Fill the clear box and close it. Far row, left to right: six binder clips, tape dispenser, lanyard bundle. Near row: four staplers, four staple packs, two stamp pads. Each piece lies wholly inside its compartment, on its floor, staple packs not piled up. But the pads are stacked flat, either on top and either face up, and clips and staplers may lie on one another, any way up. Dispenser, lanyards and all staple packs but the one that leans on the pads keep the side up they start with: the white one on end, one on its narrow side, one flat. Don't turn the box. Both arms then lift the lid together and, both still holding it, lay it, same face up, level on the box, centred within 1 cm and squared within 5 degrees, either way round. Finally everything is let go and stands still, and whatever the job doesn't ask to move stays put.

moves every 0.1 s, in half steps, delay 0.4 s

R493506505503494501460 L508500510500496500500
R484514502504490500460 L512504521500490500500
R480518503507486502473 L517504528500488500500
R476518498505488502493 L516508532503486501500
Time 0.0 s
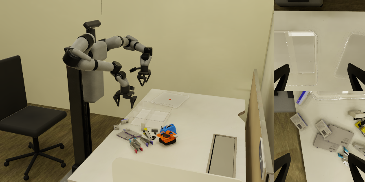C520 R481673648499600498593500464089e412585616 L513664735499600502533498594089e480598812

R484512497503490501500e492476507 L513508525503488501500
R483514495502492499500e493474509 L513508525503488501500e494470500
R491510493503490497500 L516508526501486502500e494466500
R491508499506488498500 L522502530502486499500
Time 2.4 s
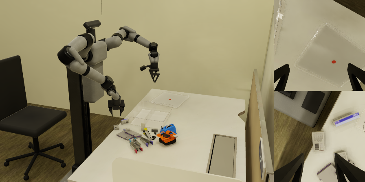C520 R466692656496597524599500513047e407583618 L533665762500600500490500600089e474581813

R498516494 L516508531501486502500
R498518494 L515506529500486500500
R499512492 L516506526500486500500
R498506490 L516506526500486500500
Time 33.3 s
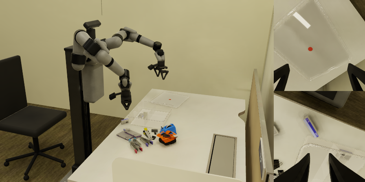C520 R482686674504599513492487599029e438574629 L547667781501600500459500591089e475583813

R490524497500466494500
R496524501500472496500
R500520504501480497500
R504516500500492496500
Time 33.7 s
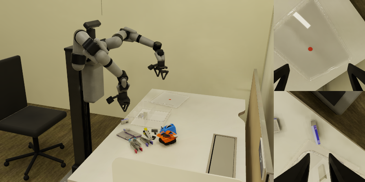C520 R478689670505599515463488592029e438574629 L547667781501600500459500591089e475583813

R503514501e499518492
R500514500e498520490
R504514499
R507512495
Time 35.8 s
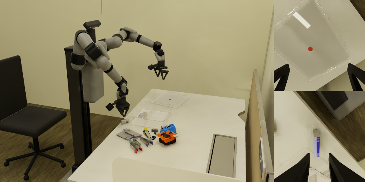C520 R477699670506599515450489586029e441581628 L547667781501600500459500591089e475583813

R497512503
R499508503
R499504503501500502478
R498502501500500500478
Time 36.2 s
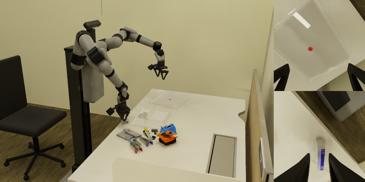C520 R477705670505599515450489586029e443586628 L547667781501600500459500591089e475583813

R498500501500500500490
hold
hold
hold
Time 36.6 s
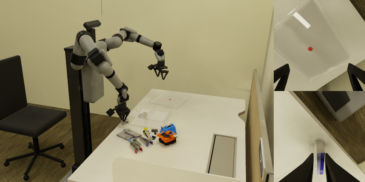C520 R477707670505599516450489586014e444587628 L547667781501600500459500591089e475583813

R494490500
R490480497
R489462500
R487452494
R490436495
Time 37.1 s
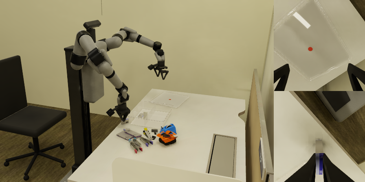C520 R477707670505599516449489586010e443586628 L547667781501600500459500591089e475583813

R493426494e462450495
R497428497e463454497
R498436501
R498462501
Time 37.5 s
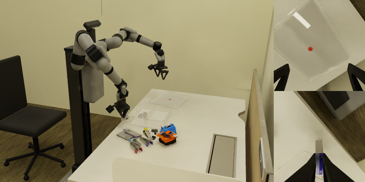C520 R477699670507599516448490585010e440581628 L547667781501600500459500591089e475583813

R496484501
R494496502
R493498505
R493498505
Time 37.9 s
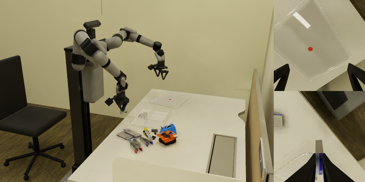C520 R476687669506599514449491585010e435573628 L547667781501600500459500591089e475583813

R493498505
R495498504
hold
hold
hold
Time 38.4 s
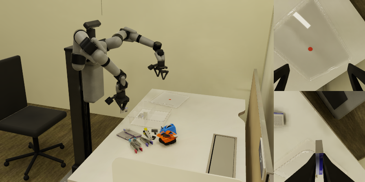C520 R476686669506599515449490585010e434572628 L547667781501600500459500591089e475583813

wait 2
R513490512499512503500
R528478524497526503500
R543474529492530503500
R539478530491530503500
R540482532491532503500
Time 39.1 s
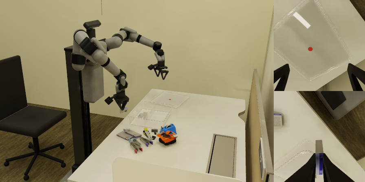C520 R475685671504599516453488587010e435572628 L547667781501600500459500591089e475583813

R543486531492532501500
R548492533492532501500
R547496534492534501500
R547500536491534499500
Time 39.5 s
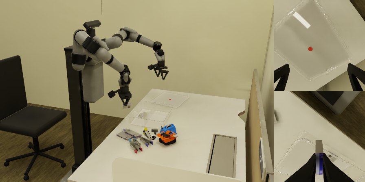C520 R482680678503599511474490596010e439572630 L547667781501600500459500591089e475583813

R544504537492532501500
R543506535492532501500
R543508535492532501500
R534516530494528500500
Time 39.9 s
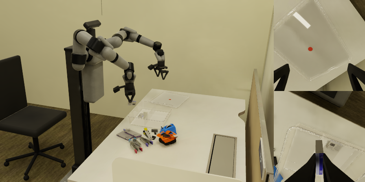C520 R490678684504600506495494600010e444572633 L547667781501600500459500591089e475583813

R526522524494524500500
R513518512496514500500
R508520505496512500500
R509524501496512500500
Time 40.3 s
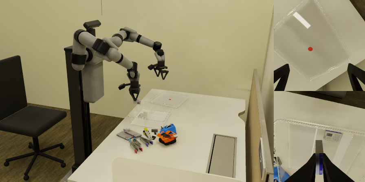C520 R499679692504600500520499598010e451576636 L547667781501600500459500591089e475583813

R504528500496512501500
R500520500496508501500
R500516496
R499518496
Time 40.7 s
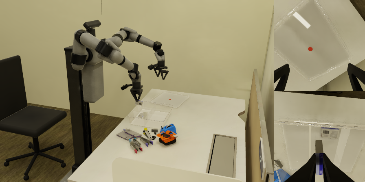C520 R501682694504600498528500596010e454579638 L547667781501600500459500591089e475583813

R500518494
R500518494
R502516495
R500518494
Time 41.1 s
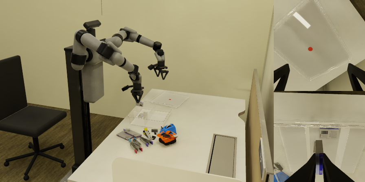C520 R502685695504600498532501595010e455581638 L547667781501600500459500591089e475583813

R500514496
R502510495
R505506496
R505504496
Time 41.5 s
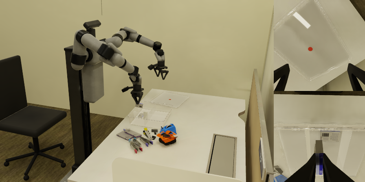C520 R501687695503600498533501594010e456583639 L547667781501600500459500591089e475583813

R505504496
R505506496
R501504497
hold
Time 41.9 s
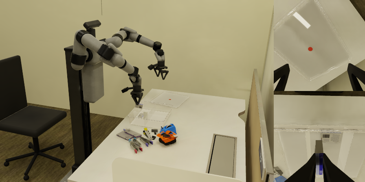C520 R501688695503600497533502594010e456583639 L547667781501600500459500591089e475583813

hold
hold
hold
R499518496
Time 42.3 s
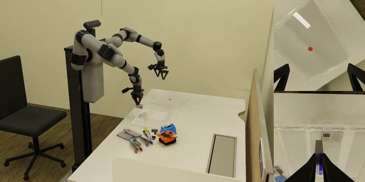C520 R501688695504600497533502594010e457584639 L547667781501600500459500591089e475583813

R496534495
R494552496
R495556498
R498552501
R497546503
R500532504
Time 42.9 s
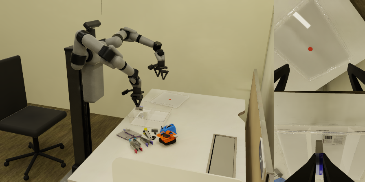C520 R501693694504600496533502594010e457586639 L547667781501600500459500591089e475583813

R500524504
R501512502502500499509
R501504502502500499509
R502500499500500500507
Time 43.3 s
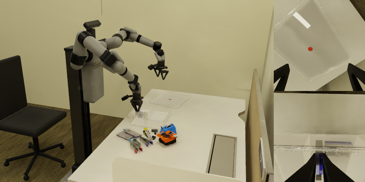C520 R501703693504600496533502594010e459593640 L547667781501600500459500591089e475583813

hold
hold
hold
R500482500
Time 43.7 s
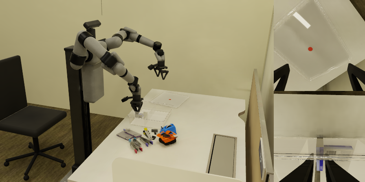C520 R501705694504600497533502594018e460595640 L547667781501600500459500591089e475583813

R500464500
R500442500
R500432496
R500436489500510500500
R496446482498518501500
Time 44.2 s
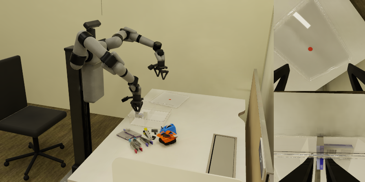C520 R501703694504600496533502595018e459593640 L547667781501600500459500591089e475583813

R489462470497520499530
R488470462497520499530
R483484447497526499518
R478494435497530499500
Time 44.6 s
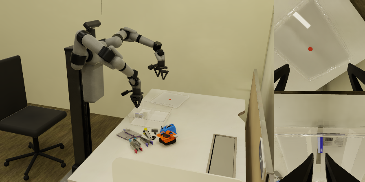C520 R500692693504600496535502593018e456586638 L547667781501600500459500591089e475583813

R472500429497530499500
R474498431497530497500
R475496432497530497500
R473496433499532496500
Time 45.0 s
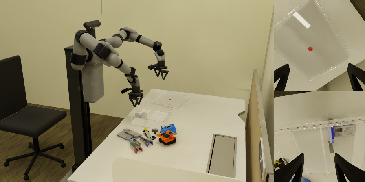C520 R499687685505600494549503587047e450581634 L547667781501600500459500591089e475583813

R473498433499532496500
R473498433499532496500
R474498435499530496500
R474496435499530496500
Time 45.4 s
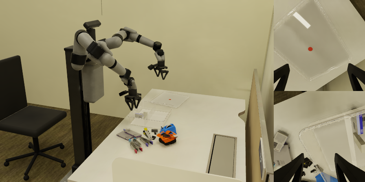C520 R493687669506599489568504573047e441578629 L547667781501600500459500591089e475583813

R475498437499530496500
R476500441498530494500
R482502464500518496500
R485510476501514497500
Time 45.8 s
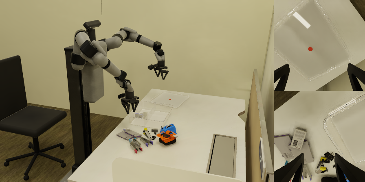C520 R489687658506599487580503560047e433576626 L547667781501600500459500591089e475583813

R487518477501516497500
R487516483502512499500
R488520490501510502500
R493524492500510500500
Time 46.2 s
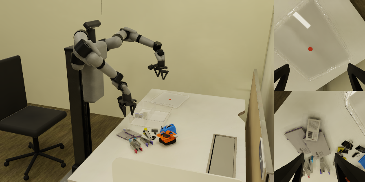C520 R486687646508598484589500546047e427575624 L547667781501600500459500591089e475583813

R494526496502512499500
R496520501502508499500
R498516501
R501512502
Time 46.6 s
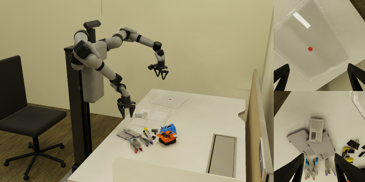C520 R485691644507598483591500540047e427577623 L547667781501600500459500591089e475583813

R501512502
R501512502
R500512500
R501510502
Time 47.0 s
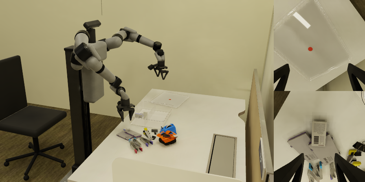C520 R483695643507598483593500536047e428579623 L547667781501600500459500591089e475583813

R503508501
R503504501
hold
hold
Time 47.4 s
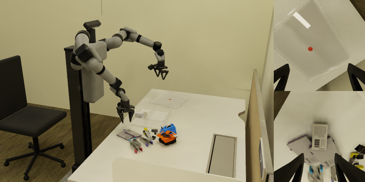C520 R483697644506598483593500536047e429581622 L547667781501600500459500591089e475583813

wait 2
R503516501499504498500
R503534501497506497500
R498546505
R496546508498502501500
R500534504
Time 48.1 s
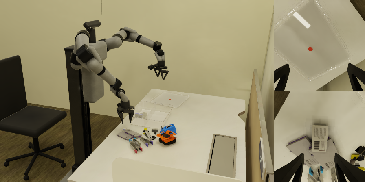C520 R484698643507598483594500535047e430583622 L547667781501600500459500591089e475583813

R501524504
R505512502
R502506499
R503502501500500500474
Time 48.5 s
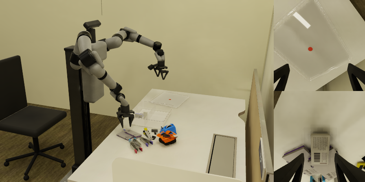C520 R483707644506598481595501532047e433588622 L547667781501600500459500591089e475583813

R504500500499500498474
R504500500499500498486
R502500499500500500494
R502500499500500500494
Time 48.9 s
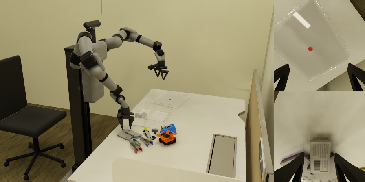C520 R483709644506598481595500532042e434591623 L547667781501600500459500591089e475583813

R500500500500500500493
R500490500
R500480500500500500504
R499460498
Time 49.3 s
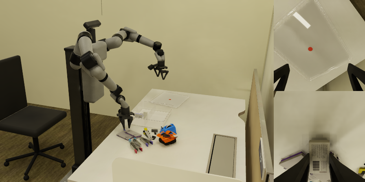C520 R483708644507598480595500532029e434590623 L547667781501600500459500591089e475583813

R496448500
R496434495501500502490
R492428496
R492432495501502502504
R494438496
R491466499
